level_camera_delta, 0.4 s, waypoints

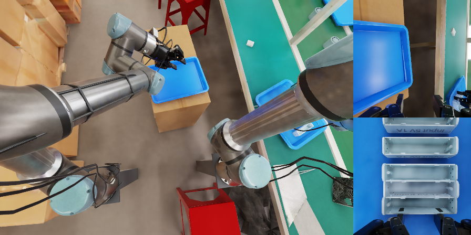R 613 744 321, 0 100 -1, -86 -1 -51, 50. L 47 602 432, 70 71 8, 71 -70 8, 50. Camera 764, 5 96 28, 100 -6 0

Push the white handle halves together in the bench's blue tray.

R524499459500500500500 L500500500500500500499
